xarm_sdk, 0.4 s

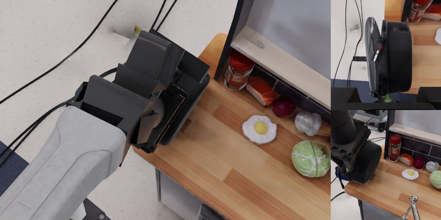R 207 60 101, 38 12 -92, 9 -99 -10, 29. Camera 66 -108 785, 27 22 -94, 63 -77 0
arm.set_servo_cartesian([207.4, 59.8, 101.0, -174.0, -22.8, 2.9])
arm.set_gripper_position(328)

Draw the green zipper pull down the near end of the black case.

arm.set_servo_cartesian([210.6, 60.4, 94.0, -174.3, -22.8, 2.8])
arm.set_gripper_position(327)
